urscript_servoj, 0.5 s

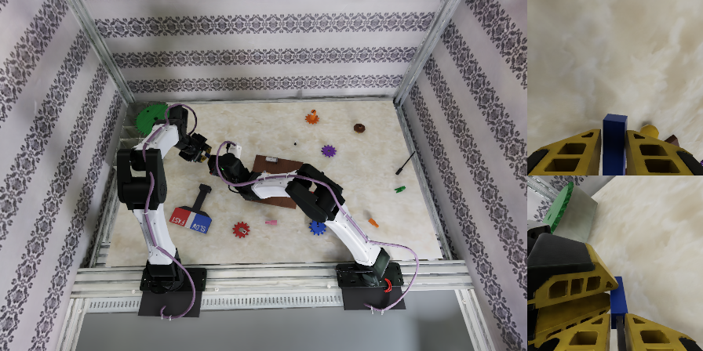R joints 56 139 91 26 16 56, 408 198 68, 73 58 -36, 18 -67 -72, 8. L joints 1 116 85 -43 22 -55, 435 231 62, 24 -36 -90, 71 -56 42, 14. Camera -177 22 957, 50 0 -87, -2 -100 -1
servoj([0.9687, 2.4236, 1.5916, 0.4482, 0.2721, 0.9692]) # right
rq_move(233) # right
servoj([0.0148, 2.0216, 1.4777, -0.7521, 0.3753, -0.9565]) # left
rq_move(216) # left

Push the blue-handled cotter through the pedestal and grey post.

servoj([0.9617, 2.4282, 1.5907, 0.4422, 0.2433, 0.9636]) # right
rq_move(255) # right
servoj([0.0081, 2.0236, 1.4825, -0.7826, 0.3940, -0.9500]) # left
rq_move(255) # left
